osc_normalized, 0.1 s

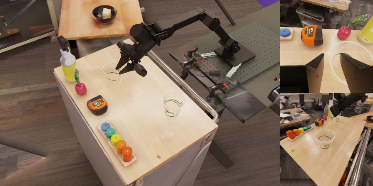R 641 -52 133, 79 -9 -60, -1 -99 12, 25. Camera 984 669 920, -34 -55 -76, -85 52 0

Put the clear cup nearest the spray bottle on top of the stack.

[0.002, 0.015, -0.009, -0.003, 0.000, 0.005, 0.39]
